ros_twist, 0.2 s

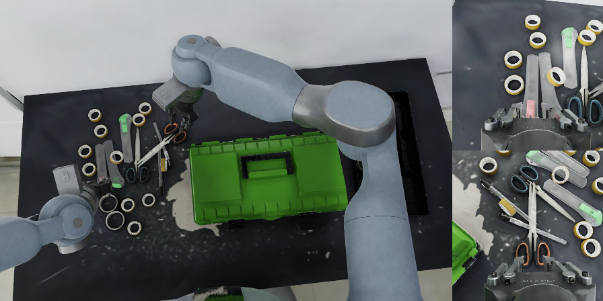R 530 76 46, -9 24 -97, 78 62 8, 31. L 407 289 27, 47 5 -88, 12 -99 0, 33. Camera 145 -18 1014, 30 -3 -95, -11 -99 0

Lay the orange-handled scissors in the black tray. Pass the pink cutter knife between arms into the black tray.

right_twist: {linear: {x: -0.004, y: 0.019, z: -0.057}, angular: {x: 0.00, y: 0.00, z: 0.00}}
right_gripper: {position: 0.031}
left_twist: {linear: {x: 0.013, y: 0.003, z: -0.017}, angular: {x: 0.02, y: 0.00, z: -0.06}}
left_gripper: {position: 0.033}
